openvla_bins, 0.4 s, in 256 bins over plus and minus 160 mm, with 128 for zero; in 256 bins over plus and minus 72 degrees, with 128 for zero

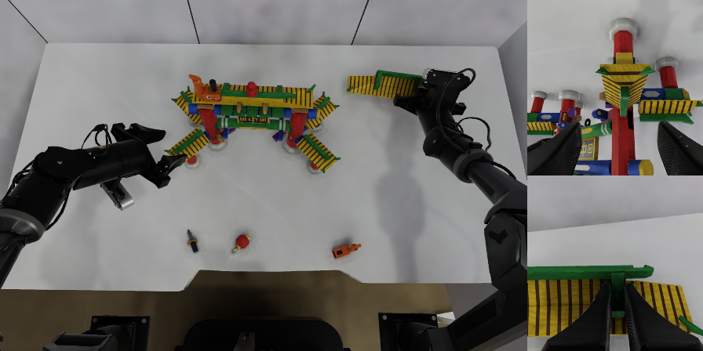R 362 -200 772, 13 -67 73, 99 15 -4, 10. L -182 -53 654, 52 -25 82, -68 -70 22, 60. Camera 750, 0 -29 -96

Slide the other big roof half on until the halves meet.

94 142 51 133 118 123 0 128 129 128 128 128 128 154
